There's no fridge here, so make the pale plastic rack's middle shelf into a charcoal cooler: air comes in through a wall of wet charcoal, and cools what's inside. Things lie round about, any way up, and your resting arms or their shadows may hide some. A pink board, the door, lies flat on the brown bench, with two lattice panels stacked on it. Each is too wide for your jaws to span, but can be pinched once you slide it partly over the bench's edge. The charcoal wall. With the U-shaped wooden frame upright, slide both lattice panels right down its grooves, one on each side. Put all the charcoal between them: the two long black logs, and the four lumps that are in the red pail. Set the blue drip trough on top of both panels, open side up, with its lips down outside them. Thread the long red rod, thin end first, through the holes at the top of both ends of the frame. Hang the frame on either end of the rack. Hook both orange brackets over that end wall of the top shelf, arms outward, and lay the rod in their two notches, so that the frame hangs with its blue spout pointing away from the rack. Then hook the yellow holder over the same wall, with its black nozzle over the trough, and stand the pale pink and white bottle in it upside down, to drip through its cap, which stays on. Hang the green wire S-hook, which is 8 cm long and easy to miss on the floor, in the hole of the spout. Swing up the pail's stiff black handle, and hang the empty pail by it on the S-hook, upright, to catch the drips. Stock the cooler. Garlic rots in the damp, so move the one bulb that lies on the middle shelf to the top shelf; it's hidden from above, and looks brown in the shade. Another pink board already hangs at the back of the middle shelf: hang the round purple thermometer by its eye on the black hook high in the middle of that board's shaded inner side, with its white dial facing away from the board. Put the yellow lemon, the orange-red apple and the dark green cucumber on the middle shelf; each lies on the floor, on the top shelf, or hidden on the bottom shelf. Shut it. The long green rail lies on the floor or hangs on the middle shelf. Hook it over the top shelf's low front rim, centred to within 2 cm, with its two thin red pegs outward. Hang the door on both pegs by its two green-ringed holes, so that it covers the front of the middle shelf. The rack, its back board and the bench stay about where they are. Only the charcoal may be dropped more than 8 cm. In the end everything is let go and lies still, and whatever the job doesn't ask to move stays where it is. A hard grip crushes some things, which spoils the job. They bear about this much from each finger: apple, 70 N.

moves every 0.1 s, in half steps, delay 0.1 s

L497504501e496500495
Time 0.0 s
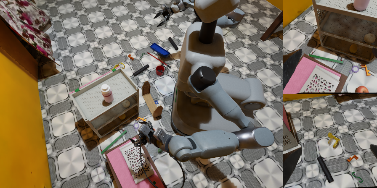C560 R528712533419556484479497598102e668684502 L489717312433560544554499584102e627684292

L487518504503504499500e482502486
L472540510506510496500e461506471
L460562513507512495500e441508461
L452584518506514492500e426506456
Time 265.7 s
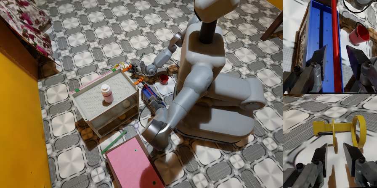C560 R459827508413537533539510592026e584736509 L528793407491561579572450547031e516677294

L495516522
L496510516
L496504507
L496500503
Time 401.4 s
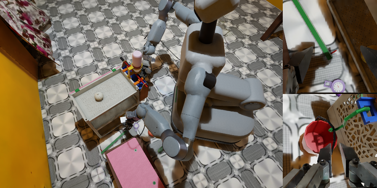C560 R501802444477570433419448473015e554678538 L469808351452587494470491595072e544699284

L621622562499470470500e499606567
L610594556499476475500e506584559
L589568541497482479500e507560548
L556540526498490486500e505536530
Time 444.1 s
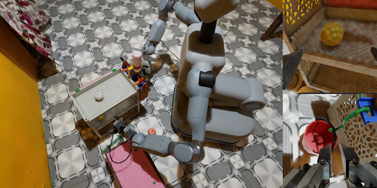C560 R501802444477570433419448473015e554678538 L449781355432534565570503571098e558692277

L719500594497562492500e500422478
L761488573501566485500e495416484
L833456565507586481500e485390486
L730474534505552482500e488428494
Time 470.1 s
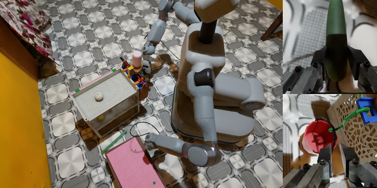C560 R501802444477570433419448473015e554678538 L544820312535594508565482426029e566682275

L502404496
L507438499
L517432493497508496490
L521410497
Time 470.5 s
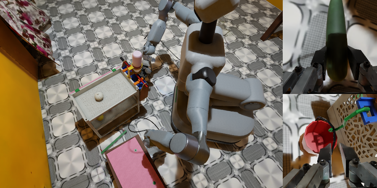C560 R501802444477570433419448473015e554678538 L543804313534594510565484425029e544651278

L505392487
L510436494
L506478496
L505496498
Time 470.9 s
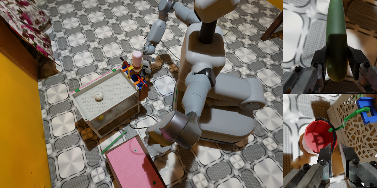C560 R501802444477570433419448473015e554678538 L544791312534594508563483425029e535634286

hold
hold
L488502505502500501490e508504493
L456510525511498510490e530522477
L410520548523496521490e559546456
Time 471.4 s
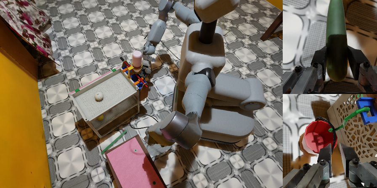C560 R501802444477570433419448473015e554678538 L541792314532594511564487424029e538637283

L371522569532494530490e577574445
L341518587540494536490e584604446
L323506605544498538490e574632457
L315492616544502541490e555650476
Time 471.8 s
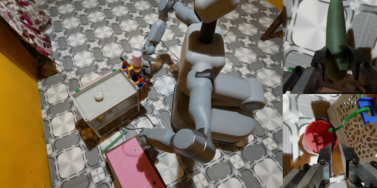C560 R501802444477570433419448473015e554678538 L513795333511592538564523426029e551656275

L315474625543504540490e531654496
L333462626540506536490e506648514
L359456614534508531490e489626526
L389458589524506523490e480594530
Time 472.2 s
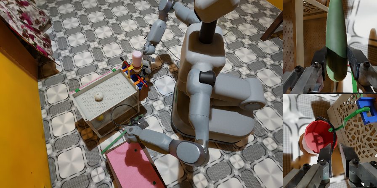C560 R501802444477570433419448473015e554678538 L481789360493577563550557435029e556682275

L430472554513504514490e482556522
L470490519504502505490e491522509
L491500500
L499502497
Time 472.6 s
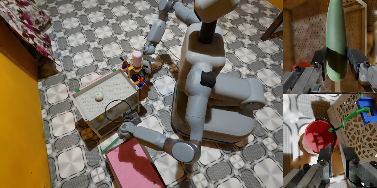C560 R501802444477570433419448473015e554678538 L472785367490573568545564438029e553693278

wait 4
L495502509
L489502521
L487502529
L487502529
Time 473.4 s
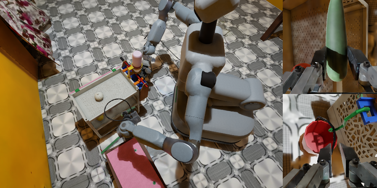C560 R501802444477570433419448473015e554678538 L471785370490573567544564437029e552694279

L491500518e487502504
L491500518e485498503
L488502519
L488502528
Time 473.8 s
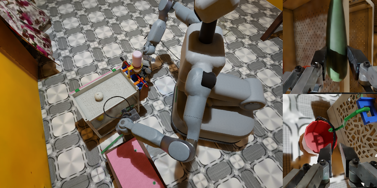C560 R501802444477570433419448473015e554678538 L469786374490573567545564437029e550697281

L489500530
L488500528
L490500520
L489502521
